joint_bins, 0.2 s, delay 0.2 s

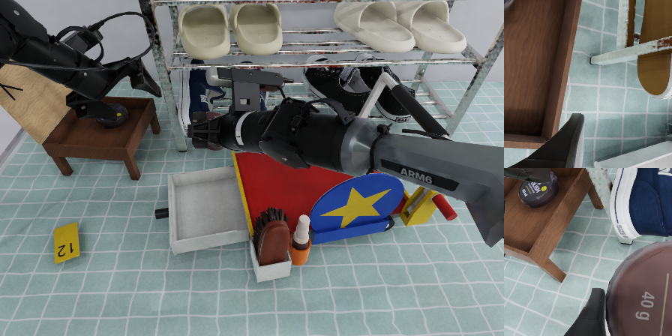R joints 44 120 -95 -27 15 54, 441 108 179, 67 49 -56, 37 -87 -33, 72. L joints 6 116 -109 -32 65 8, 509 266 195, 42 -42 -80, 2 -88 47, 99. Camera 6 48 538, 69 0 -72, -1 -100 -1

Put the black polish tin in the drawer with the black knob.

135 134 114 132 155 123 80 129 138 117 139 123 137 254
